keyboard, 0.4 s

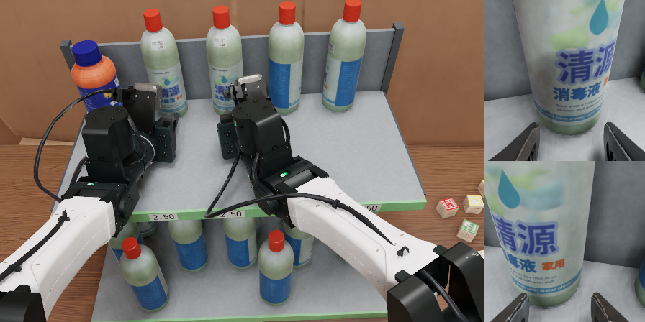R -27 496 568, -23 22 95, 97 0 24, 40. L -168 497 563, 20 23 95, 98 0 -21, 40. Camera 793, -3 74 67, 100 5 0

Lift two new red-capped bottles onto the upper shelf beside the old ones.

R> d25 r6 s70 e3 L> a12 r5 s61 q3 x1
